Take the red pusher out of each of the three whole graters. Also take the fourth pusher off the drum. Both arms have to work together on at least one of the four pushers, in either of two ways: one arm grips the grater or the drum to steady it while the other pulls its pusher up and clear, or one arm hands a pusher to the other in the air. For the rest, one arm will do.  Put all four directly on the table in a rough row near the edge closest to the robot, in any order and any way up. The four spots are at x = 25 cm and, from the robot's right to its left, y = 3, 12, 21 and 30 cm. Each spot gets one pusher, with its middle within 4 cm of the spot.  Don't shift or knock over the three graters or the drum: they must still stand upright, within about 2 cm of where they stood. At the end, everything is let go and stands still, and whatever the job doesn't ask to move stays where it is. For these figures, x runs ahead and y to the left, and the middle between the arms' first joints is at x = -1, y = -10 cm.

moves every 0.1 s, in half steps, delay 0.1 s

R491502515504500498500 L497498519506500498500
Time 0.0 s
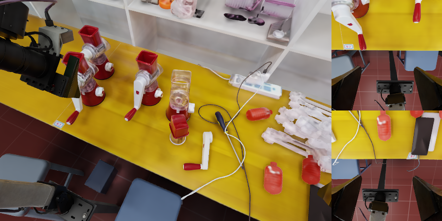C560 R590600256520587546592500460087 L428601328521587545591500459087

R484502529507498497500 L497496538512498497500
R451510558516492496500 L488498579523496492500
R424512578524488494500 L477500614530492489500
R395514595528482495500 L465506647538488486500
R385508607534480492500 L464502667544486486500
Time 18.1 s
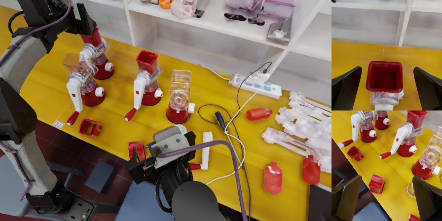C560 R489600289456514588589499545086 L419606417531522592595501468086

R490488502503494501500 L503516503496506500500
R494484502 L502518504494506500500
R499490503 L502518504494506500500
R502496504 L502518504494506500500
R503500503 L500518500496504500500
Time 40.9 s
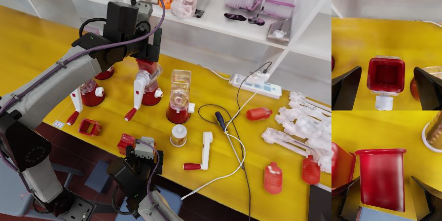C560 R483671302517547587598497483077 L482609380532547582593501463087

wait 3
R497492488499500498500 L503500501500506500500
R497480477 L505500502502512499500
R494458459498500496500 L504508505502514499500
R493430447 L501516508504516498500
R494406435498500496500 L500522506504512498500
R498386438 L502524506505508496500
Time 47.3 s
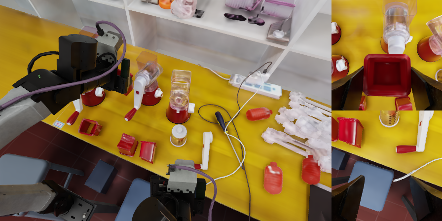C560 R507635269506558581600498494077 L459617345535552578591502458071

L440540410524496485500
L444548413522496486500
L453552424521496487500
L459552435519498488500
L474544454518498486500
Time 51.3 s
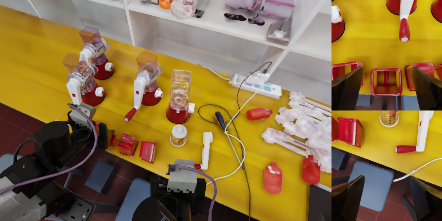C560 R507635269506558581600498494077 L442642320536540584592501460080

L488436471494500502500
L488476477493500505500
L490498482492500506500
L493500488493500505500
L494494492
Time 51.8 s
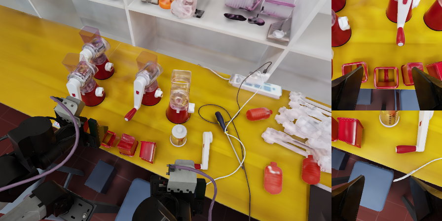C560 R507635269506558581600498494077 L441631317537540584592501460080

L495490493
L495488493
L498488494
L498492496
hold
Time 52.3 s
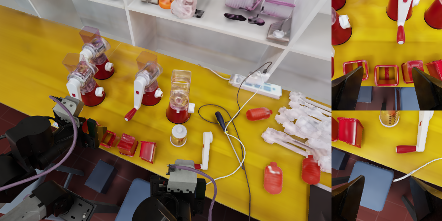C560 R507635269506558581600498494077 L440630316537541584591501460080

hold
hold
hold
hold
hold
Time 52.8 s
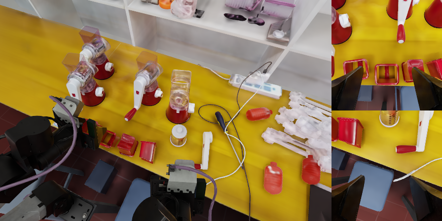C560 R507635269506558581600498494077 L440630316536542583591501460080

hold
hold
hold
hold
hold
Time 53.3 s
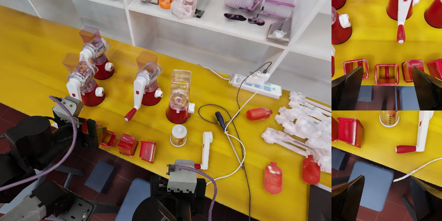C560 R507635269506558581600498494077 L440630316536542583591501460080

hold
hold
hold
hold
hold
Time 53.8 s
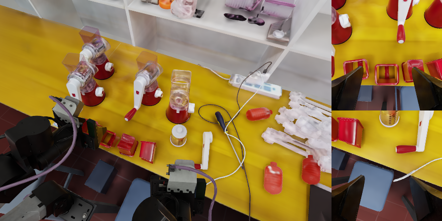C560 R507635269506558581600498494077 L440630316536542583591501460080

done
